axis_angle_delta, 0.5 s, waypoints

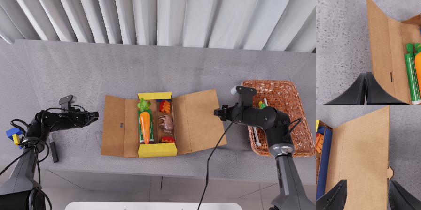R 368 -245 146, 50 34 -80, 10 -94 -34, 46. L 370 239 84, 46 -47 -75, -1 -85 53, 0. Camera -3 -10 854, 49 0 -87, 1 -100 0

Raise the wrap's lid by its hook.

right position: 0.3 -2.9 -1.5; rotation: 0.92 -0.14 -0.36 8.6; gripper: 4.5
left position: 0.0 0.0 0.0
